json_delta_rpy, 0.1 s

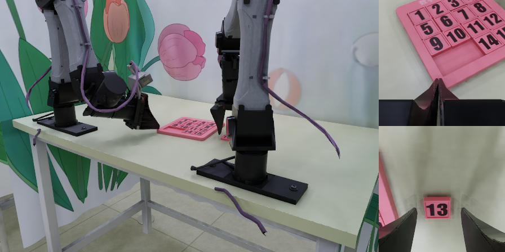R 206 -151 23, 17 1 -99, 14 -99 1, 50. L 121 46 27, 91 -34 -24, -35 -93 -3, 0. Camera -529 -539 295, 78 55 -30, 58 -81 0

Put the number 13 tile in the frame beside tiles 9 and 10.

{"right": {"position": {"x": -0.4, "y": -0.3, "z": -1.5}, "rotation": {"roll": -0.3, "pitch": 0.3, "yaw": 0.1}}}
